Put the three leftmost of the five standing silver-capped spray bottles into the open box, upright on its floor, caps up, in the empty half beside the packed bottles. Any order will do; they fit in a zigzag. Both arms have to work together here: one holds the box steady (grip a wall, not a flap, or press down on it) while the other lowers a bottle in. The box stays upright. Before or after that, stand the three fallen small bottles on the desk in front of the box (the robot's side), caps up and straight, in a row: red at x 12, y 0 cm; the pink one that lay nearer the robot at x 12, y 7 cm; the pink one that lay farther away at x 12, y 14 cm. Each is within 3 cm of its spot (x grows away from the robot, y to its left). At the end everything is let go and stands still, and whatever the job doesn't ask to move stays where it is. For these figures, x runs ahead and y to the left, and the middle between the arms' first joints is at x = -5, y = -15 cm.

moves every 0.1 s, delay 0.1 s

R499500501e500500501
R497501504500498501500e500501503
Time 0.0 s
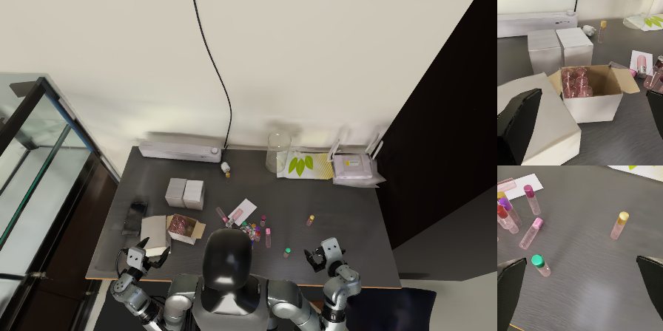C556 R561728321470558576593501536082e559726258 L423732324539525589592496461082e438741261

R493502508501496502500e501502505
R488504512502494502500e501503508
R483504517502491503500e501504511
R478505520503489504500e502505515
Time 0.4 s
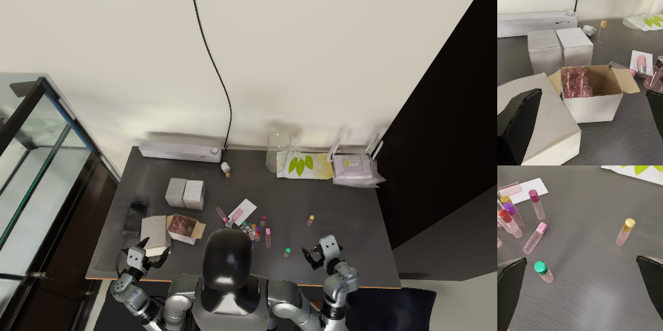C556 R558729324465555576592503540082e560727260 L423732324539525589592496461082e438741261

R473506523503487505500e502505518
R468506525503485505500e502505520
R462505527503484505500e502505523
R457504527504483505500e502504525
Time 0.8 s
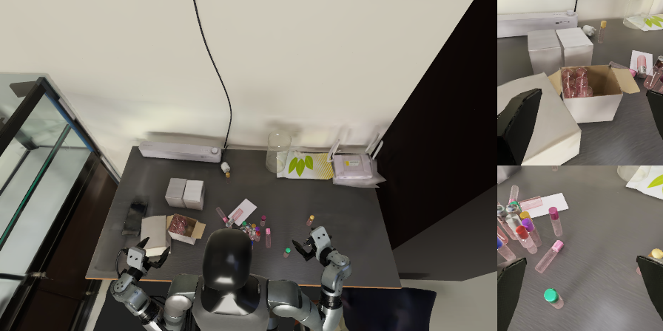C556 R548730334449549571583506555082e560729268 L423732324539525589592496461082e438741261

R452503525504482506500e500504526
R449502524504481506500e500502528
R445501522504481505500e500500530
R442500519503481504500e499499531
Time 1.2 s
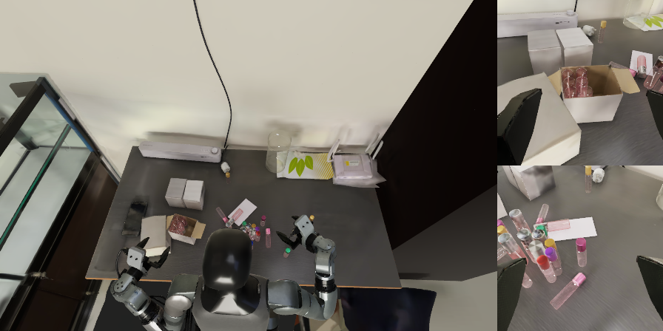C556 R534731343434541563571508570082e560730276 L423732324539525589592496461082e438741261

R440500515503481504500e498497531
R440501511502482504500e497496531
R440503507502483503500e496494530
R442503503501484502500e495493530
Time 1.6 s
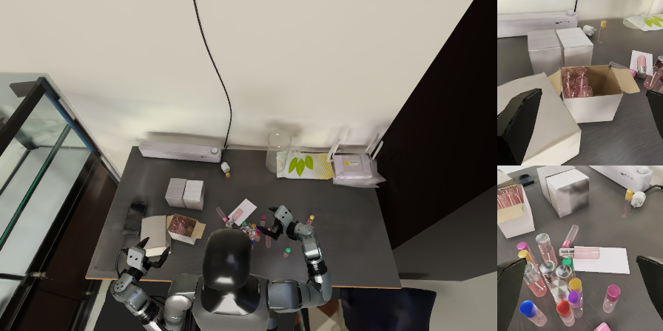C556 R511731350419535547553507584082e559729289 L423732324539525589592496461082e438741261

R445505500500485501500e495491529
R449507498499487500500e494489528
R453509496499489498500e494487527
R458511495499491497500e494487525
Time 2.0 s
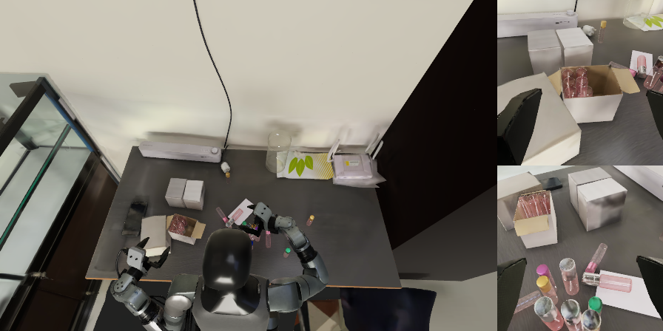C556 R493733350413536534539507592082e558726299 L423732324539525589592496461082e438741261

R464514495499493496500e494486523
R471516496499494495500e494485521
R477516497499496494500e494485520
R482516499499498493500e494485518
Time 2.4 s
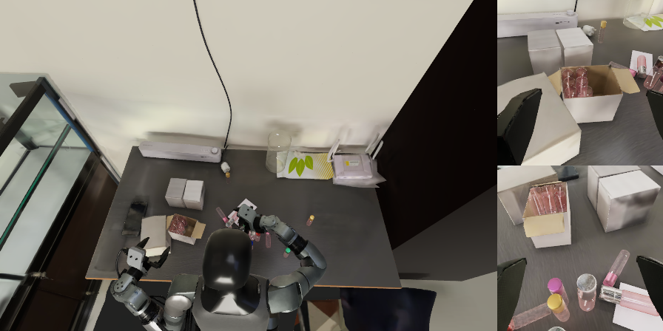C556 R483740349414543527533507594082e555721306 L423732324539525589592496461082e438741261

R486516500500500493500e494485516
R491515502500501493500e495486514
R495514504501501493500e495487512
R497511506501502494500e495488510
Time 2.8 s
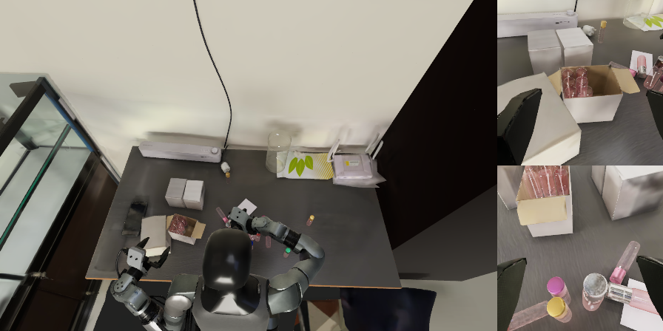C556 R479747349419552527534505594082e554717311 L423732324539525589592496461082e438741261

R499508507502502495500e496488509
R500504506502502496500e497490507
R501501506503502497500e498492505
R499497505e499494504
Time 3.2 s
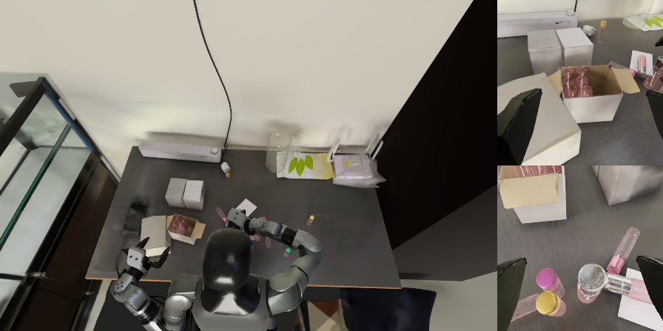C556 R480751350423557529537502593082e553714314 L423732324539525589592496461082e438741261

R498494505e499496503
R497492505
R497491505
R497490505
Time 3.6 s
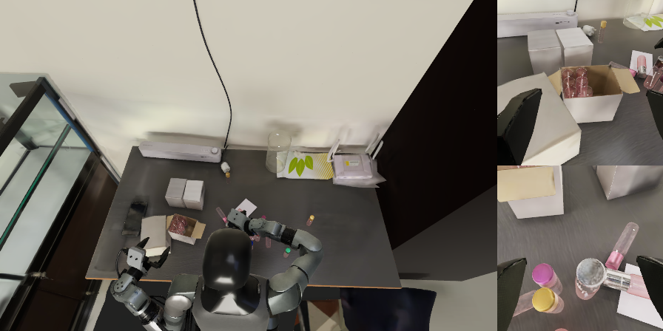C556 R480752350424558530537501593082e553713314 L423732324539525589592496461082e438741261

R497490504
R498492503
R498494502
R498495501
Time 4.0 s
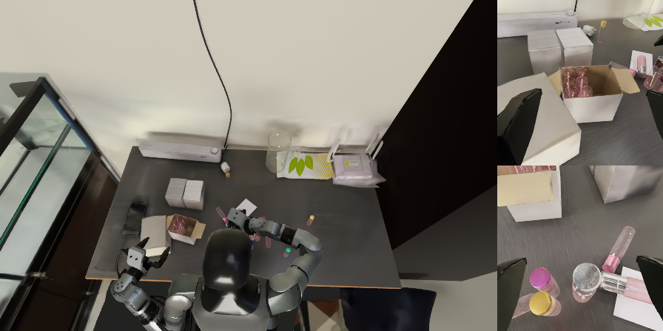C556 R480751351424557531537500593082e552713314 L423732324539525589592496461082e438741261

R499497501
hold
hold
hold
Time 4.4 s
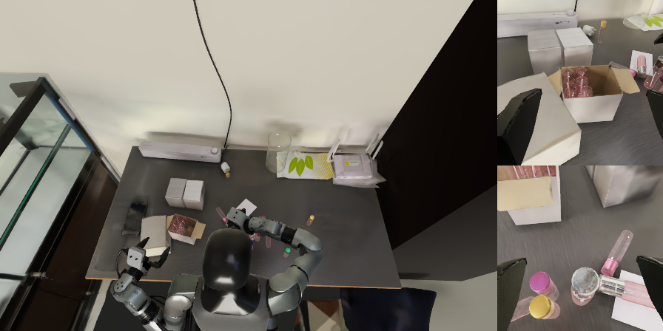C556 R479750351423556531537500593082e552713314 L423732324539525589592496461082e437741261

R501502500500500500460 L503504504499503501460
R502503500500500499460 L505508507497506503460
R503505501500500499466 L507511510496509504460
R504507500499500499485 L508511510496509504460e488490494
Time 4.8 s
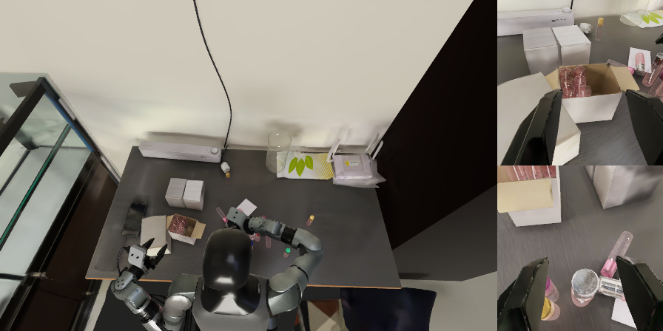C556 R479750351423556531537500593040e552713314 L424734326543528586590497456037e436740261

R504507501499501499495 L508511510496509504463e487489493
R503507500 L510510511497509503479
R503506500 L510510512498509503500
R502506499 L508510510497508503500
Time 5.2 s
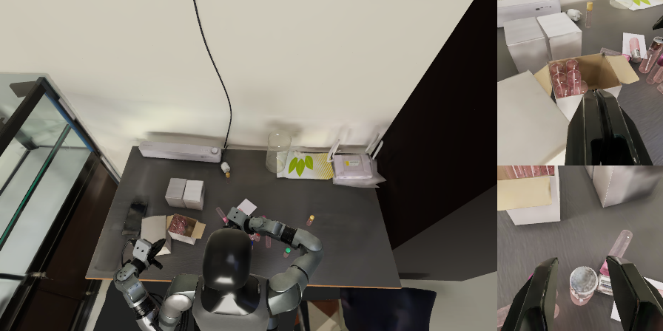C556 R480750352423556531537500593035e553713314 L427738330550534579585499447000e431737261

R502506499 L506511510496508504500e486491502
R502507499 L507511510496508504500e485490502
R501506500 L508511510496509503500
R501504500 L509509510497508502500
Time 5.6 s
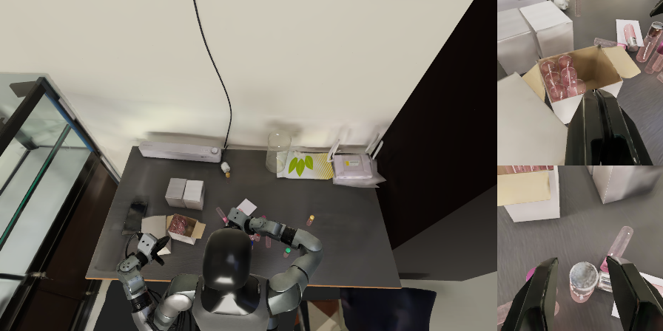C556 R480752352424557531538500593035e553713314 L429742333555541572579500439000e427735263

R500503499 L507508509498507503500
R500503499 L505509508498506503500
R500503499 L504508507498506503500e490493506
R500503499 L504507507498506503500e489492505
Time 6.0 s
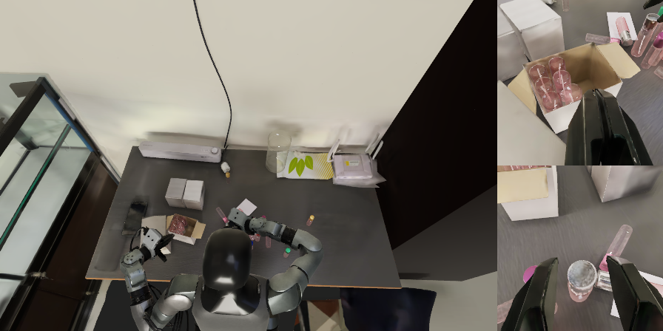C556 R480752352424557532538500592035e553714314 L431745336560545566574500433000e425734266

R500502499 L504505506498505502500
L505504506499504501500
L503502505499504501500
R500502500 L503502504499504502500
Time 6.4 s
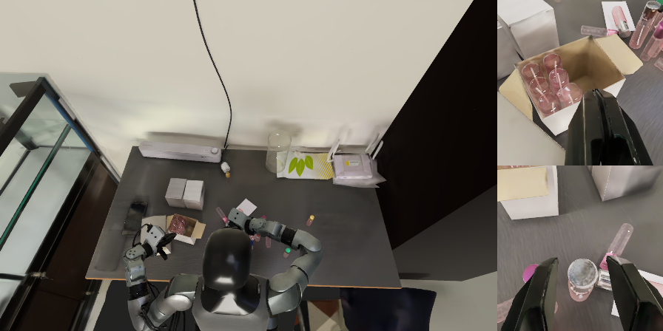C556 R480753352424557531538500592035e553714314 L432747337562548562571500429000e422733267

R500503500 L502502504499503502500
R500503500 L502503504500503502500
R500502500 L501502504500503502500
R500502500 L501502504500503502500e494494503
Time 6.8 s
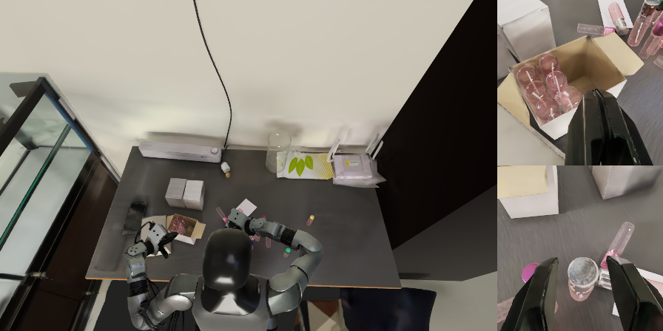C556 R480754352424557531538500592035e552714314 L434749338564550558568499427000e421732269

R500502500 L501501504500502502500e494494503
R500502500 L502500504500502501500
R500502500 L503500504500502500500
R500502500 L502501504500503501500
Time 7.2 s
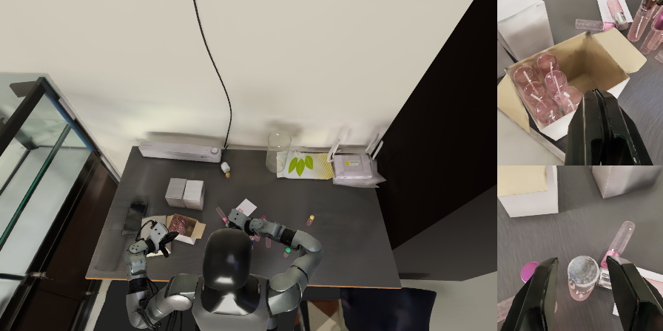C556 R480754352424557531538500592035e552715314 L434750339564553556566500425000e420731270

R500502500 L502501504
R500502500 L501501504500503501500
R500502500 L501501504500503502500
R500503500 L501501504500503502500
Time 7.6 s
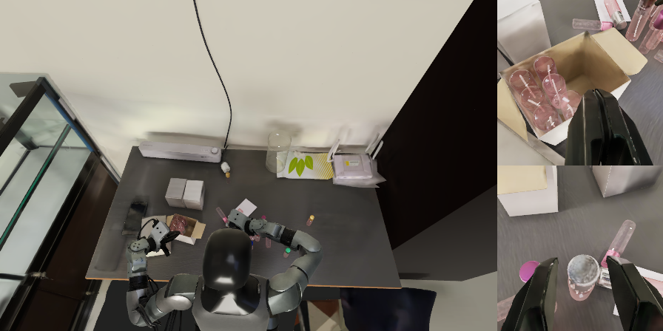C556 R480755352424557531538500592035e552715314 L435751340566553553564499423000e419731272

L500500503
L499499503
L499498502
L499497502
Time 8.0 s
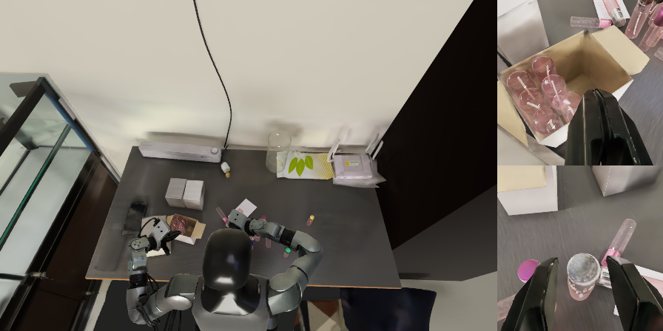C556 R480756352424557531538500592035e552715313 L435752341566554552563499422000e419731273

L499497502
L499497502
L500497501
L499498501
L499498501
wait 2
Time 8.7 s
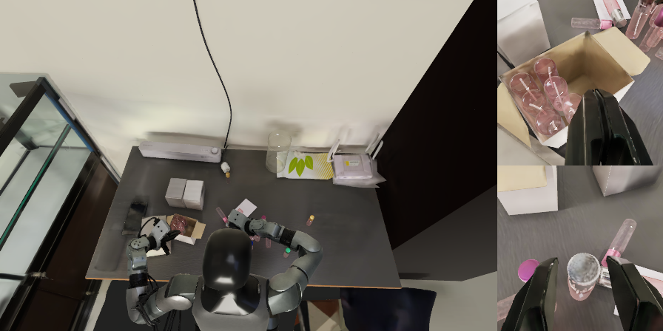C556 R480756352424557531538500592035e552715313 L435751341566554552562500422000e419730273

hold
hold
R500500500500500500477
R500500500500500500477
R500500500500500500487
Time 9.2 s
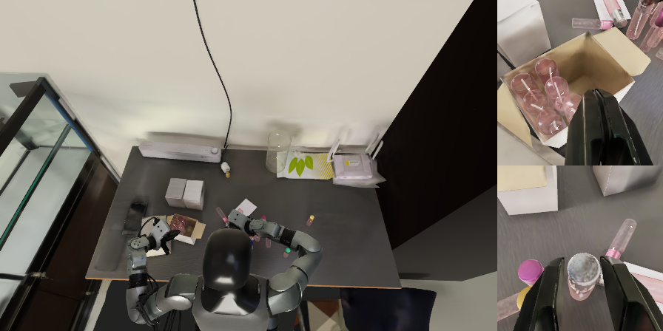C556 R480756352424557531538500592022e552715313 L435751341566554552562500422000e419730273

R500500500500500500490
R500500500500500500490
R500500500500500500490
R500494500 L500502500
R500488500 L500504500
R500482500 L500505499
R499478501 L500507499
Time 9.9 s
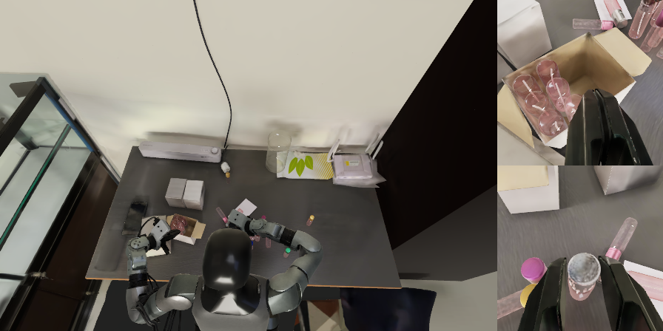C556 R481754351424558530537500593022e552715314 L435751341566554553562501422000e419730273

R500478501 L500508499
R500480501 L500508499
R499480501 L501507499
R499479502 L501506498
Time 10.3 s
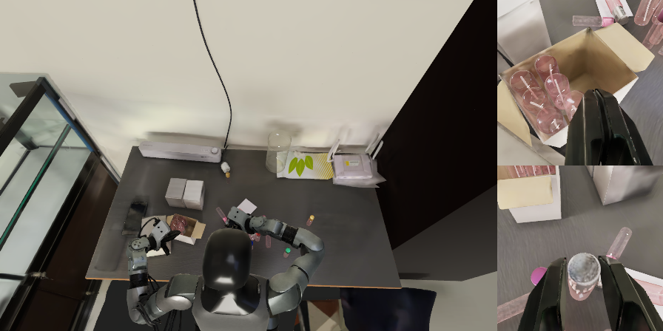C556 R481748351424558530537500593022e553711314 L435753341566554553562501422000e419731273

R500479502 L501505498e498497498
R500480502 L500505498e498496498
R500482501 L500504498
R500483501 L501504499
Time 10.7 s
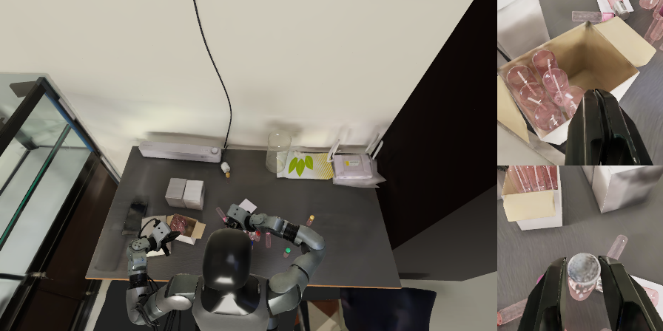C556 R480742351424558530537501593022e554708315 L434754341565555553562502421000e419730272

R501485502 L501504499
R500486502 L501505498
R500486502 L501505498
R500486502 L500505498
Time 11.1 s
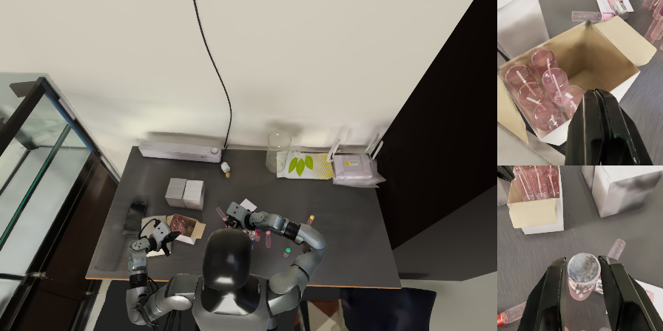C556 R480739351424558530537501593022e554706316 L435754341566554553562502421000e419730272

R501487502 L500505498
R500488502 L500506498
R500489503 L500506497
R500489503 L500506497
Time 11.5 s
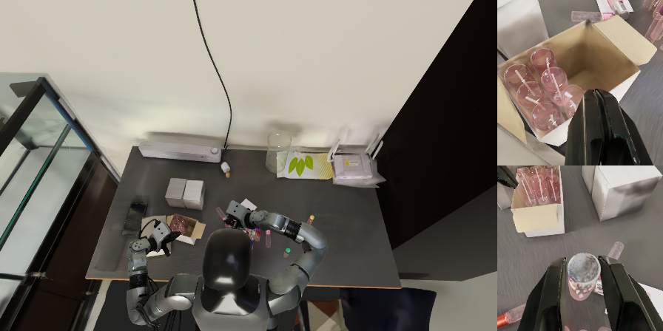C556 R480737351424558530537501593022e554705316 L435755341566554553562501421000e419731272

R501490503 L500505498
R501490503 L500505498
R501491502 L500505498
R500490502 L500505497
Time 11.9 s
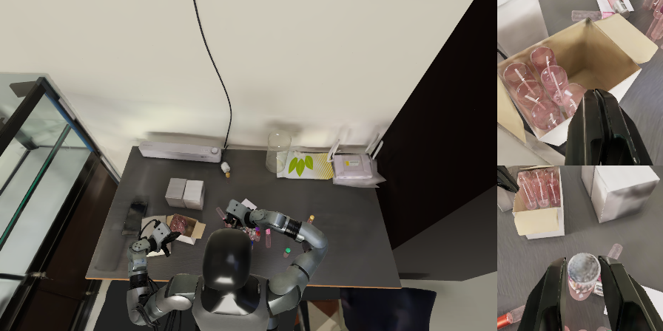C556 R480735351424558530537501593022e554703316 L434755341566553553562502421000e419731272

R501491502 L500505498
R500490503 L500505497
R501491503 L500506497
R500490503 L499506497
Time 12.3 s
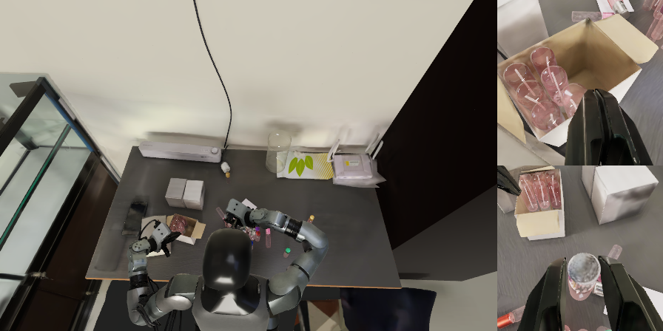C556 R480733351424558530537501593022e554703316 L434755341566553553562502421000e419731272

R501490503 L499506497
R501490502 L499506497497499500500
R501492503 L499505498
R500493502 L499505498
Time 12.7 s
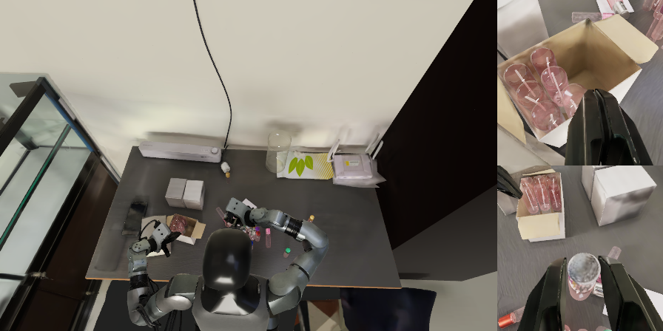C556 R481732351424558530537501593022e554702316 L434755341566552554562503421000e420731272

R500494503 L498505498
R500495503 L499505498
R500495503 L499505498
R500495503 L499505497
R500496502 L499505497
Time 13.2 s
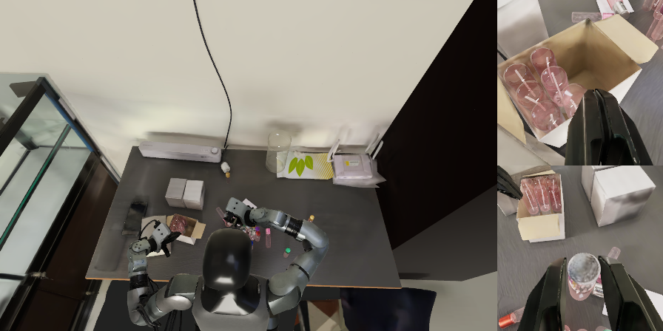C556 R480731351424557530537500593022e554701316 L434755341566552554562503421000e420731272

R501498502 L499505498
R501498501 L499505498
L499505498
L499505497
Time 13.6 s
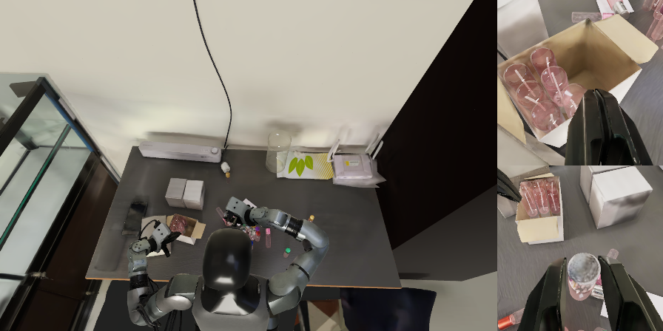C556 R481730351424557531537500593022e554701317 L434755341566552554562503421000e420731272

L499505497
L499505497
L499505498
R497500501e498501502 L499505497
R489498504500500501490e491502506 L499505497
R477496508500500503490e482504512 L499505498
R466495511500500504490e473504516 L499505498
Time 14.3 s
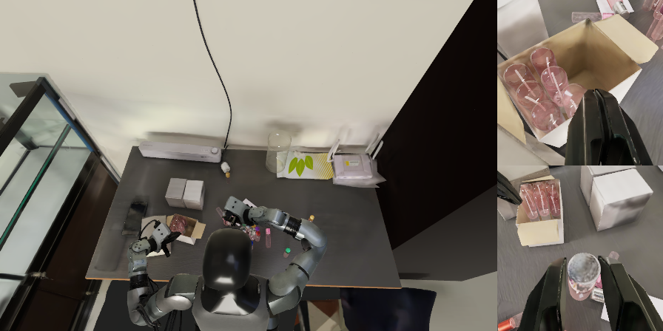C556 R477729352423556530537501593022e550702319 L434755341566552554562503421000e420731272

R457496511500500503490e464504518 L499505497
R451498508500500502490e457503517 L499505497
R448501504500500500490e452502514 L498505497
R448504499500499499490e450500509 L498505497
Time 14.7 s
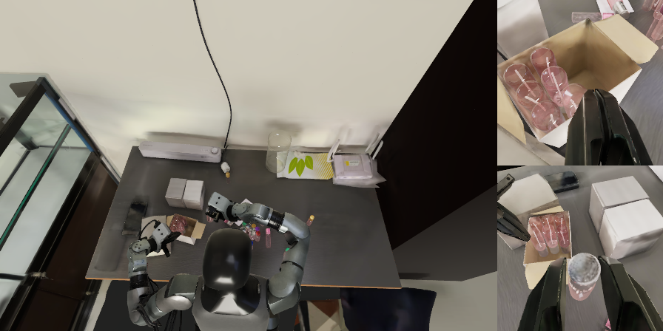C556 R459727354420552529535503594022e536703324 L434755341566552554562503421000e420731272

R449507494500499497490e450499505 L499505498
R454509490500499496490e454498500 L499505498
R461509488501499495490e459498497 L499505497
R472509490501500495490e469498495 L499505497
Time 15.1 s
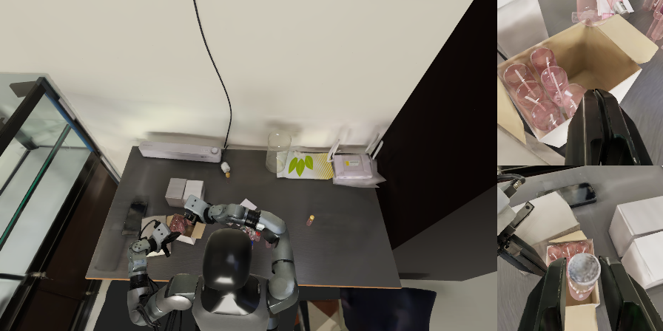C556 R441728350420555526532503595022e521702326 L434755341566552554562503421000e420731272

R483508494502500496490e481499496 L499505497
R493505498e491500498 L498505497
R498504499 L498505497
R499502499 L499505497
